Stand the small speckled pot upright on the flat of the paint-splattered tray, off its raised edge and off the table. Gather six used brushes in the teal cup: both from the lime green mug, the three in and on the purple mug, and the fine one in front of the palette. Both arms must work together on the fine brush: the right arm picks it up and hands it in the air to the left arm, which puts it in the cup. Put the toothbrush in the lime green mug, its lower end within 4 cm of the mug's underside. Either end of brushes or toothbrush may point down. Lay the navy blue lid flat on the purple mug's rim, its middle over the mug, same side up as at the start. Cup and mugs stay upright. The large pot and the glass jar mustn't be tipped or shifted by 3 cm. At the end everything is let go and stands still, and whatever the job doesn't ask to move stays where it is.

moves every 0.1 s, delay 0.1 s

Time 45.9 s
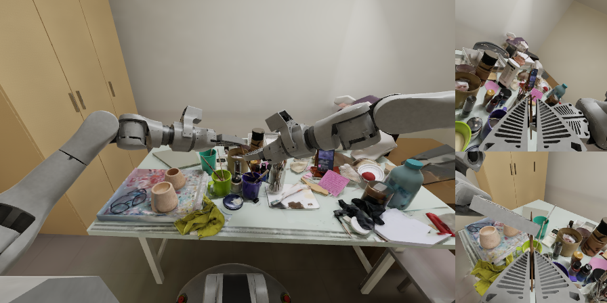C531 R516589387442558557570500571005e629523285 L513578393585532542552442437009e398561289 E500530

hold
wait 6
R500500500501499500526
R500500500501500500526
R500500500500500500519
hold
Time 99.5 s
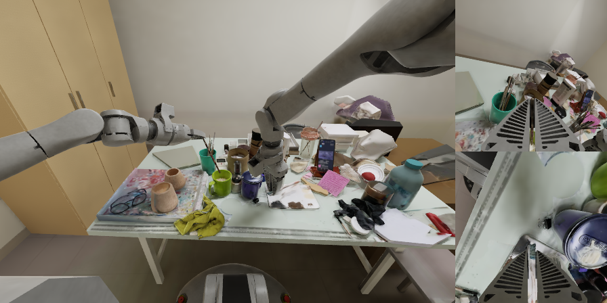C531 R547634391515598511451498587014e576504324 L476584421553542573583456465006e387536286 E500530

R499496501 L501492500501500502496
R499497500 L500495500
R499498500 L501496500
L500497500
L500498500
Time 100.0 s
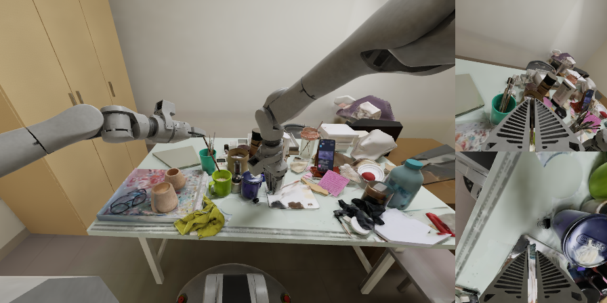C531 R547633391515598511451497587014e577503323 L476582421552543574584458465006e387535286 E500530

hold
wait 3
R496486495500500502490 L500494506500499502496
R491472491499500505490 L500489512500499504495
R490464491499500506490 L502485514500500505495
R493476495500500504490 L502491509500501503495
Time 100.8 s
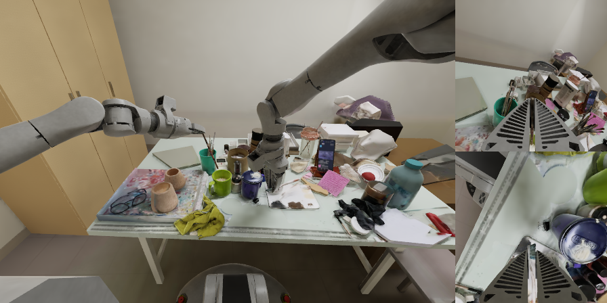C531 R544625388510599510451496587014e579497321 L475579424549545574586462466006e389534289 E500530

R493477493500500503490 L502490510501500504496
R491472488499500505490 L502491513500500505496
R491465487499500506490e519481486 L503486515500500506495
R494477492500499504490 L502490510501500504496
R495479492500499504490 L502490510501500504496
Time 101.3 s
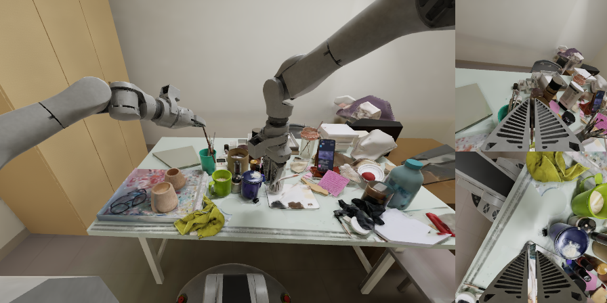C531 R540613383503600509452494587014e585489316 L476574429546549575589468466006e392531295 E500530

R492474487499500505490 L500492513500500505496
R488468484499500507490 L502487516501500506495
R482470486499499508490 L502488517501500506495
R476473488499499509490 L503490517500500507496
R477478490499500508490 L502492515500500506496
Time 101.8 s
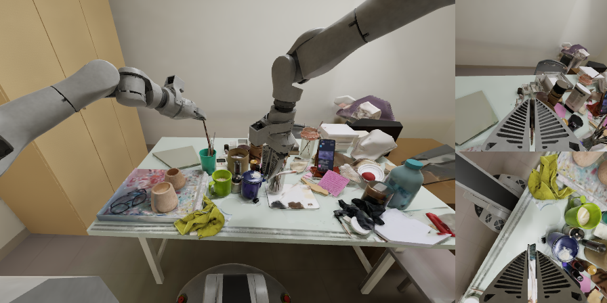C531 R534601376493600507452491587014e591483311 L475570436540552575591477467006e396528301 E500530

R475480494499500508490 L503492514501500506496
R470481497499499509490e507507501 L502495515501500506495
R469482499499499509490e506510503 L503496515500500506495
R473485501498500509490 L504500513500500505496
R471484503497501509490 L505503511501501504495
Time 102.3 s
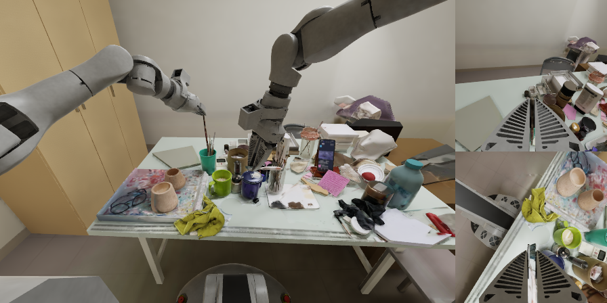C531 R520590373478597505453485587014e594484310 L475567443534556576594487467006e403523308 E500530

R469483503498500510490 L504507510500501504496
R481490502499499507490 L502505506
R481490505498500508490 L503505505500500503496e507503506
R473486508498500510490 L502510507500500504495e509504507
R471486509498500511490 L503514507500500503496
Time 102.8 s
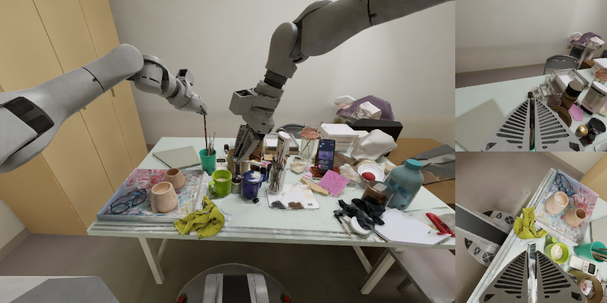C531 R505581376462592501457481588014e594489313 L475570448530557576594494468006e407522312 E500530

R471492513497499511490e497524513 L503518506500501503496
R471497518497499512490 L503521505
R476503517497500511490 L503519504499500501496
R477508519497500510490 L502520503499500501496
R476512523498499511490 L503521503
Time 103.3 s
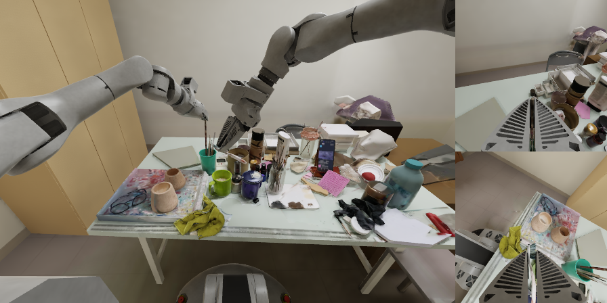C531 R493578383446584498460477589014e591499318 L476577450528559576594497467006e410524314 E500530

R477516524498499511490 L502522502500500501496
R480523521497500510490 L502524501
R482529520497500509490 L502526500
R485529515498499507490 L503524499
R489533510498499505490 L502523499
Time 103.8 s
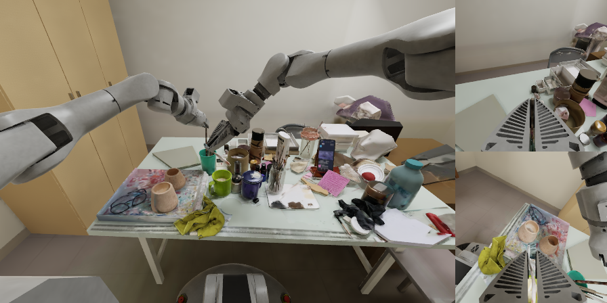C531 R483585395432574496464473589014e583517324 L476587451527559576595498468006e411528314 E500530

R492537507499500505490 L502524499
R493538504499500504490 L501524499
R496523502 L501515499
R498520499 L502512499
R499519499 L502512500
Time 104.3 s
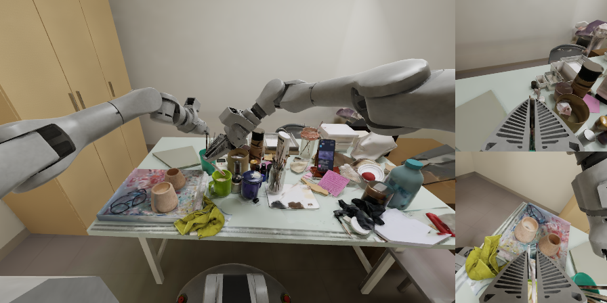C531 R480599398428569494466472590014e575533325 L476595451527559576595498468006e411532314 E500530

R499521499 L502513499
R500518500e492516498 L502511499
R500515499 L502509500
R501514498 L502508500
R501512499 L501507499e502507500
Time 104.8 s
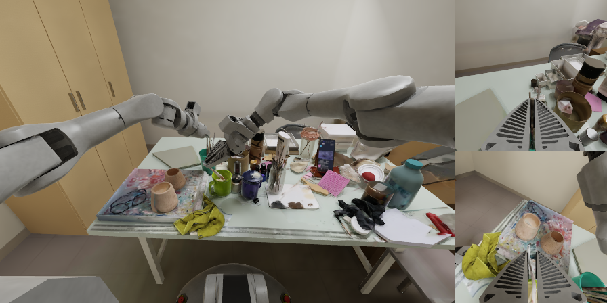C531 R479605398428569494466472590014e573538325 L476599451527559576595498468006e412534314 E500530

R500510499 L501507499e501508500
R500509499 L503509498
R500509499 L503508498
R500509499 L502505499
R500506499 L501503500
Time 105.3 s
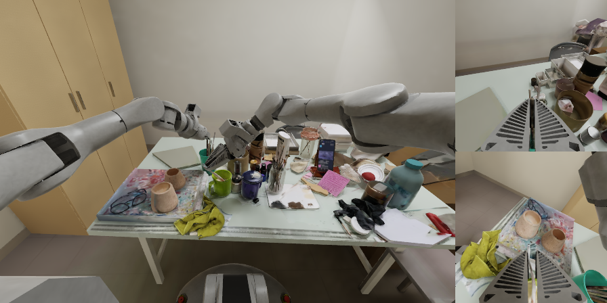C531 R479609398428569494466472590014e571540325 L476601451527559576595498468006e412536314 E500530

R500504499 L501502500
R500502499 L501502500
R501502499 L502502500
R501502499 L502502500
R500502499
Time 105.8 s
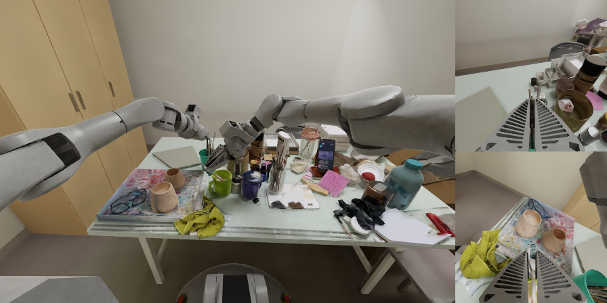C531 R479609398428569494466472590014e571541324 L476601451528559576595498467006e412536314 E500530

R500502499
hold
hold
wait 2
R500501500500500500517 L500500500500500501526
R500501500500500500517 L500500500500500501526
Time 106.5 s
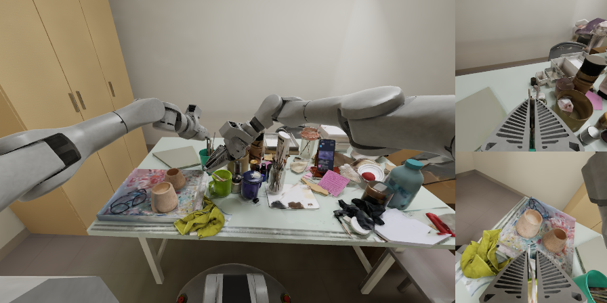C531 R479610398428569494466472590015e571542324 L477602451528559576594498467011e412536314 E500530

R500500500500500500515 L499499500500500500519
hold
hold
hold
hold
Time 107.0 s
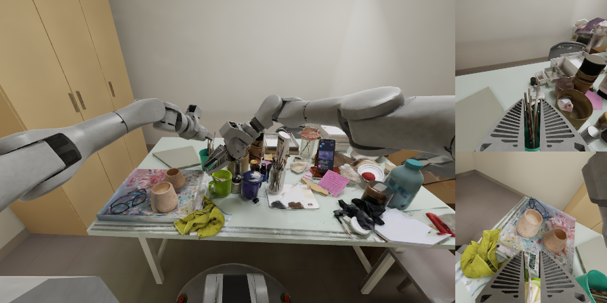C531 R479610398428569494466472590028e572540324 L476602451528559576594498467029e411535313 E500530

R508486501 L497487492
R516472502 L494474483
R520460504 L493464481
R519455503 L493462483
R516451502 L494455486
R513447502 L495451488
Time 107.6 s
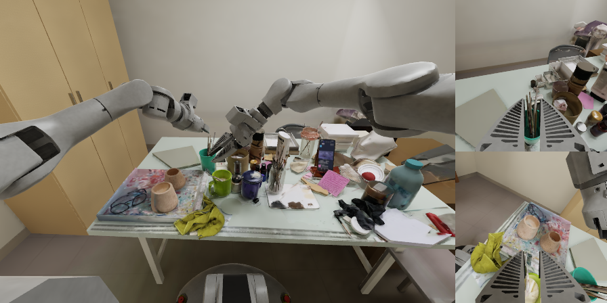C531 R486595398428569494465472589028e578532325 L474587444528559576594498467029e406532310 E500530

R507465502 L498468494
R503485502 L500488498e500501500
R501498500 L501499499e501505500
L502504498
L502503499
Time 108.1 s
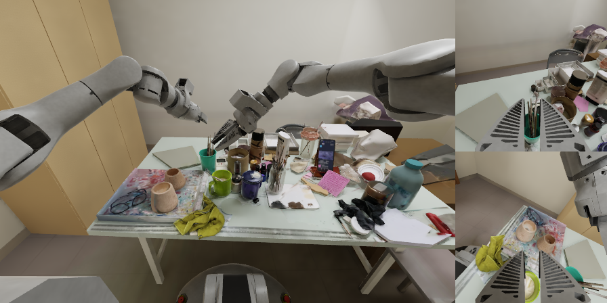C531 R488584399428569494465472589028e581525325 L473576442528559576594498467029e404529309 E500530

hold
hold
hold
hold
hold
hold
